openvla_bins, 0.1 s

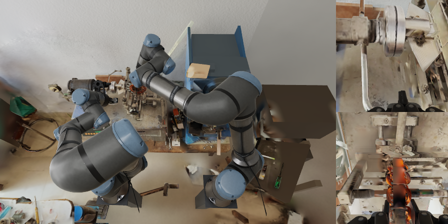R -182 -183 1090, -36 49 80, 2 86 -52, 31. L -329 -63 1094, 18 1 98, 98 -2 -18, 0. Camera 1244, -2 -52 -85

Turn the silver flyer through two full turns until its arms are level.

128 128 128 128 128 128 0 128 125 121 128 128 128 0
